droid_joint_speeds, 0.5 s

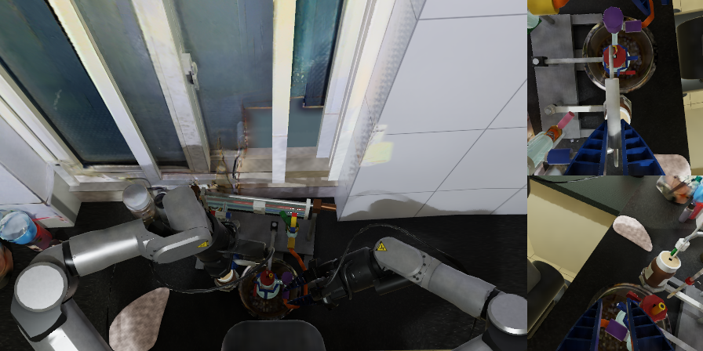R joints -65 -84 78 -114 29 -47 -25, 262 -76 219, -19 83 -52, 90 36 25, 25. L joints -112 66 -87 -110 -63 -68 -57, 332 62 286, -2 -26 -97, -99 13 -1, 12. Camera 45 -24 1316, 45 1 -89, -1 -100 -2

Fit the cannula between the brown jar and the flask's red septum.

[0.00, 0.00, 0.00, 0.00, 0.00, 0.00, 0.00, 0.75, 0.02, 0.00, -0.01, -0.02, -0.03, 0.03, -0.01, 1.00]
